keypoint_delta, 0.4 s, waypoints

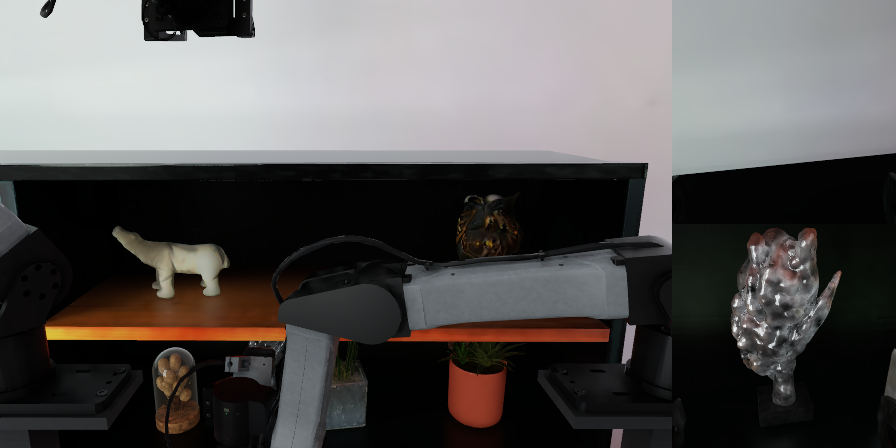R -119 420 693, 2 -1 100, 100 2 -2, 98. L -169 -114 722, 13 22 97, 99 -2 -13, 98. Camera 494, 0 22 98, 100 0 0

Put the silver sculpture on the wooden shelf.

R503507500505504499496498499 L500500500504499499496500501
